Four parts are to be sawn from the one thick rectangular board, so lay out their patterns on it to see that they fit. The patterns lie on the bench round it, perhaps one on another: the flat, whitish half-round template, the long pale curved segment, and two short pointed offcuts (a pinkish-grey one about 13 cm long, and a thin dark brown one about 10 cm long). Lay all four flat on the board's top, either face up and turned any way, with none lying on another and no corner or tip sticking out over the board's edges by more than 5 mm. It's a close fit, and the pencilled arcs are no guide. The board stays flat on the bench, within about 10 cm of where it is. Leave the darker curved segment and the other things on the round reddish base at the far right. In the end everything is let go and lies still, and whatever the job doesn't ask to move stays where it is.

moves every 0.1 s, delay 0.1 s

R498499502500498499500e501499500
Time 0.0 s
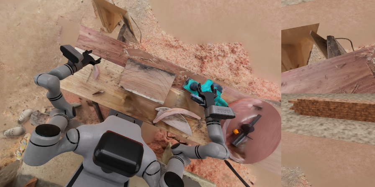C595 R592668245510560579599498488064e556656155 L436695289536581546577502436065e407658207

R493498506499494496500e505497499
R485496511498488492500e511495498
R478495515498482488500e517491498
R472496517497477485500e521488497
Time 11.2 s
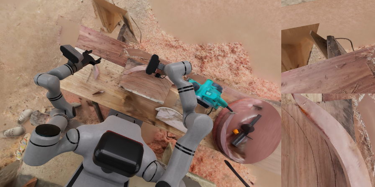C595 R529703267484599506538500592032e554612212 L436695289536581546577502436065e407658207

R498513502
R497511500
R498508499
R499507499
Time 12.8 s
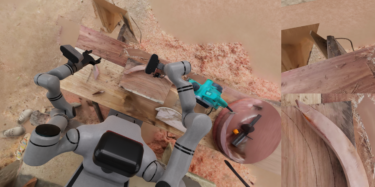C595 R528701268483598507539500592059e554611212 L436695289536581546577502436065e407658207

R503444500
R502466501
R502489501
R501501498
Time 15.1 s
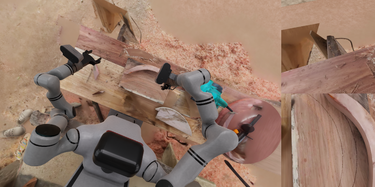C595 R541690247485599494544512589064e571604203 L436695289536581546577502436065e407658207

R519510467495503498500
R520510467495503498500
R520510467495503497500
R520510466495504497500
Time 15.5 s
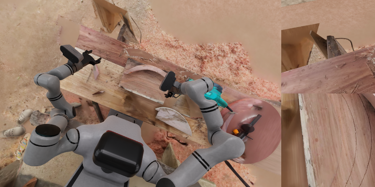C595 R548693234487598488548517586064e578605196 L436695289536581546577502436065e407658207

R519510466496503497500
R520510467497503497500
R520510467497503497500
R520510467497504497500
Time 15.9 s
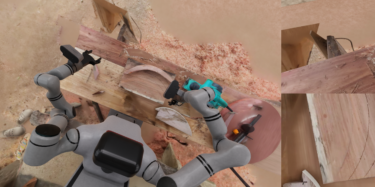C595 R555697221490598483552519583064e584606188 L436695289536581546577502436065e407658207

R519510467497504497500
R519510467498504497500
R519510467498503497500
R520510466498503496500
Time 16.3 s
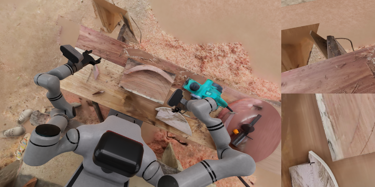C595 R562701209493598481557519580064e588606178 L436695289536581546577502436065e407658207

R519509467499504496500
R519509467499504497500
R520510466499504497500
R520510466500503496500
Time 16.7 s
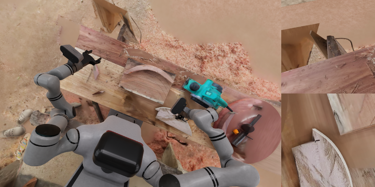C595 R570704196497598480561517577064e592604168 L436695289536581546577502436065e407658207

R519509466500503496500
R519509467500504496500
R520510466501504496500
R519510466501504496500
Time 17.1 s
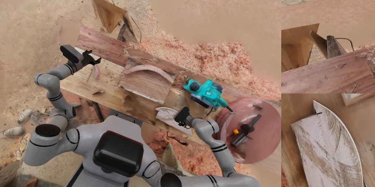C595 R577708184501598482566513574064e593602156 L436695289536581546577502436065e407658207

R520509465501504496500
R520509467502504496500
R520509466502504496500
R511506478501503498500
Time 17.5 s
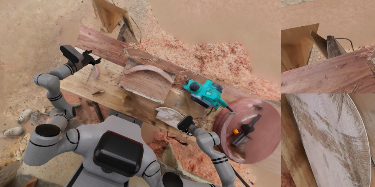C595 R585712171506599485570507571064e592599144 L436695289536581546577502436065e407658207

R510505481501502498500
R512505482502502498500
R513505478501502497500
R511505482501502498500
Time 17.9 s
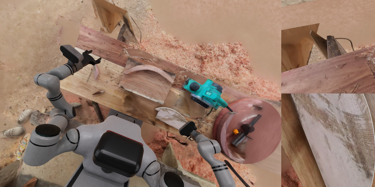C595 R590714164508599487573503569064e591597137 L436695289536581546577502436065e407658207

R507504485501502498500
R507503487
R504502491
R503504495
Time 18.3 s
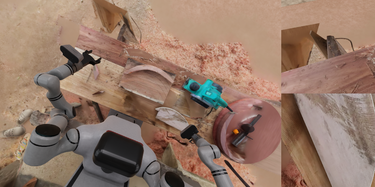C595 R593715160510599489574500567064e590595133 L436695289536581546577502436065e407658207

R501507497
R499508498
R499508498
R500508498
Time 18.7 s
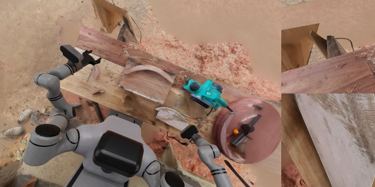C595 R593717159511599489574500567064e590597133 L436695289536581546577502436065e407658207

R500506498
R499503498
R499501498
R499501498
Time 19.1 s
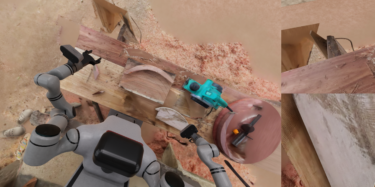C595 R593719159511599489574500567064e590598133 L436695289536581546577502436065e407658207

R499501498
R499501498
R499501498
R499501498
R500501498
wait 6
R499502499
R498504499
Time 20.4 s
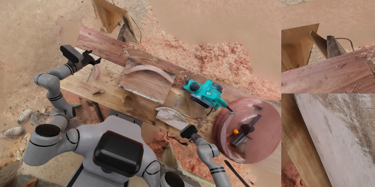C595 R593719159511599488574500567064e590599133 L436695289536581546577502436065e407658207

R499508500
R500510501
R499509501
R499506501
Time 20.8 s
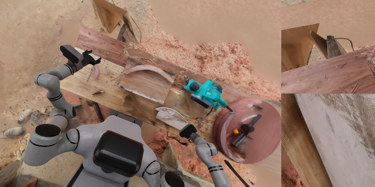C595 R593722158511599488574500567064e589601133 L436695289536581546577502436065e407658207

R500503501501501500460
R501501501500501500460
R501500501500500500460
R500500501500500500460
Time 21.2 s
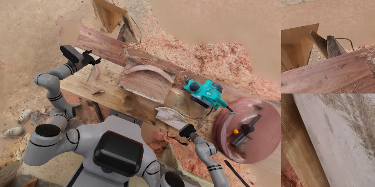C595 R593723158510599488574500567041e589603133 L436695289536581546577502436065e407658207

R500500501501500500460
R500500501501500500460
R495498505500498499490
R490496508499497499490
